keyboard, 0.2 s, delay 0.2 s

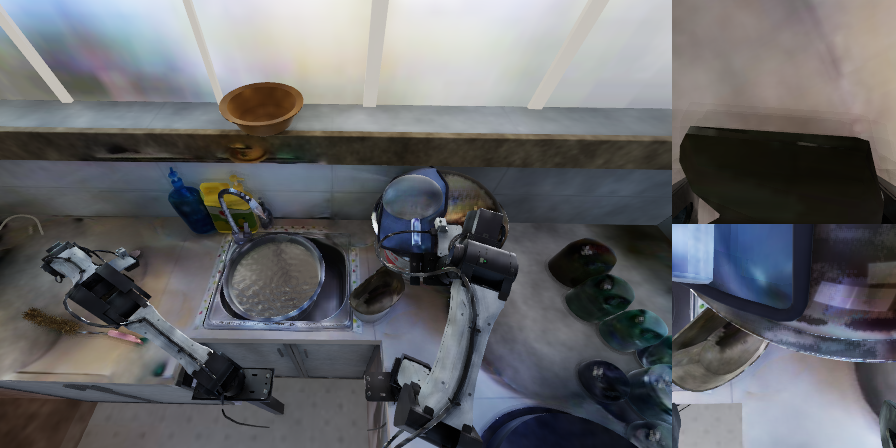R 230 573 313, -1 88 47, 100 2 -2, 98. L -717 869 404, -4 99 12, 88 9 -46, 82. Camera 887, 0 79 62, 100 0 0

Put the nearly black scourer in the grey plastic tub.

L> x21
